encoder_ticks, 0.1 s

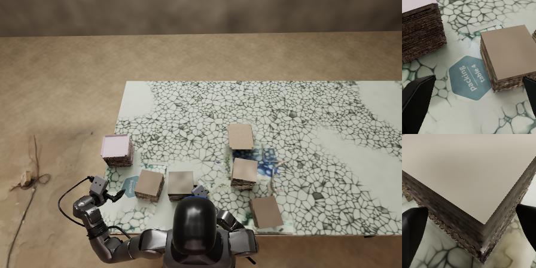R joints -15 -17 36 -42 32 53 -17, 231 48 70, 65 66 -37, 67 -73 -14, 82. L joints 2 59 54 -1 -11 47 -84, 230 343 151, 71 -40 -58, -46 -88 5, 82. Camera -119 -7 1107, 53 0 -85, 0 -100 0
1881,1850,2460,1565,2415,2656,1853,82,2074,2720,2660,2034,1920,2583,1092,82

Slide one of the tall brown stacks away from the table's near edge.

1878,1863,2457,1572,2425,2701,1834,82,2074,2720,2660,2034,1920,2583,1092,82
